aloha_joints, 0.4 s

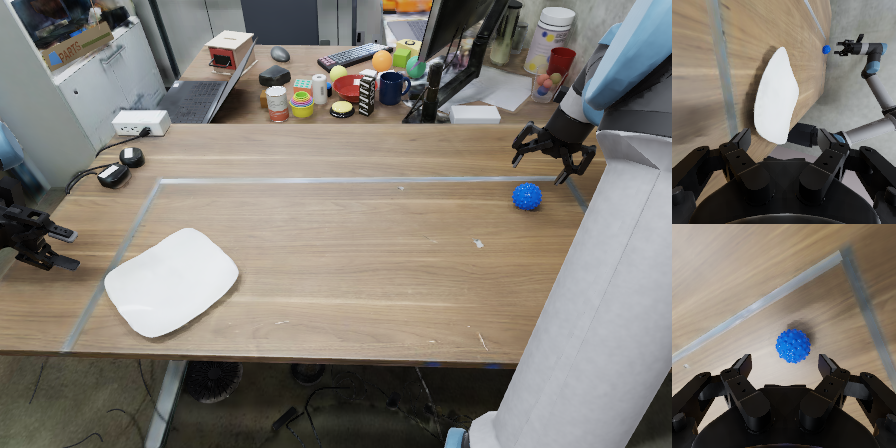R joints -206 -57 87 -120 -81 2, 679 -393 96, 7 14 -99, -46 -87 -16, 85. L joints -145 -49 82 -69 -134 62, 448 517 99, -9 -90 -42, -1 -42 91, 85. Camera 18 19 626, 69 3 -72, 2 -100 -2
[-2.537, -0.859, 1.432, -1.198, -2.331, 1.076, 1.00, -3.601, -0.992, 1.512, -2.093, -1.414, 0.029, 1.00]

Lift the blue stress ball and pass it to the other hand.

[-2.537, -0.859, 1.432, -1.198, -2.331, 1.076, 1.00, -3.608, -0.971, 1.536, -2.136, -1.414, 0.021, 1.00]
